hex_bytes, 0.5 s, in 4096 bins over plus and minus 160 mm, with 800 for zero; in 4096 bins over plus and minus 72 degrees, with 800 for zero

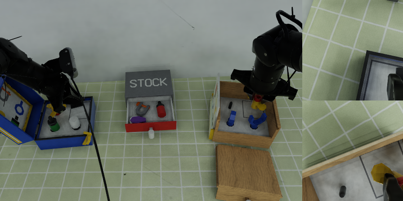R 258 488 444, 19 94 27, 84 -1 -54, 19. L -218 500 463, 46 86 23, 31 8 -95, 10. Camera 581, -3 74 67, 100 4 0

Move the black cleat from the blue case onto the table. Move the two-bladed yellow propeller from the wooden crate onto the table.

8017FC7E8800800800DA28117F47E9800800800F42
